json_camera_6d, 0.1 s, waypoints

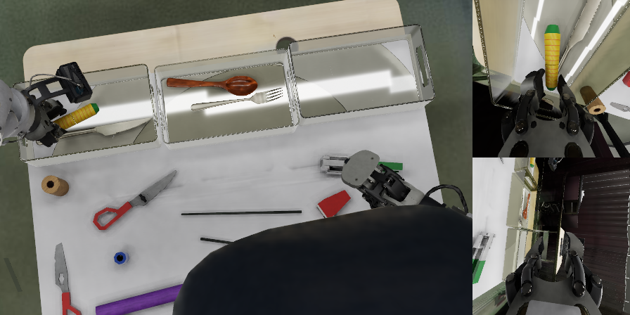R 172 17 863, -78 -53 33, -14 -36 -92, 36. L -344 -61 1092, 15 5 99, 51 85 -13, 23. Camera 1117, 0 -16 -99
{"right": {"position": [0.172, 0.017, 0.863], "rotation": [-0.611, 0.765, -0.204, -0.144, -0.361, -0.921], "gripper": 0.036}, "left": {"position": [-0.344, -0.061, 1.092], "rotation": [0.845, -0.525, -0.104, 0.512, 0.850, -0.125], "gripper": 0.023}}

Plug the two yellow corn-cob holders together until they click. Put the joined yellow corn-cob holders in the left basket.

{"right": {"position": [0.172, 0.017, 0.863], "rotation": [-0.609, 0.766, -0.204, -0.144, -0.360, -0.922], "gripper": 0.036}, "left": {"position": [-0.344, -0.058, 1.101], "rotation": [0.845, -0.524, -0.102, 0.511, 0.850, -0.127], "gripper": 0.000}}
